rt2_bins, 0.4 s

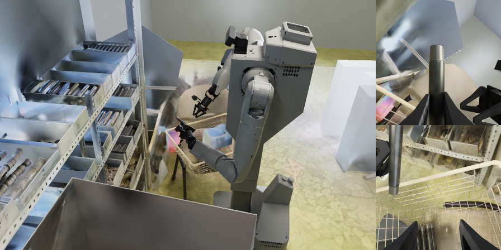R 352 -344 340, 56 48 -67, 44 -86 -25, 45. L 422 -220 344, 47 -86 19, -66 -21 72, 16. Camera 140 1575 1577, 11 -82 -56, -99 -14 0

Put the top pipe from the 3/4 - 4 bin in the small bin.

0 146 145 147 144 118 120 124 120 113 121 123 116 125 229
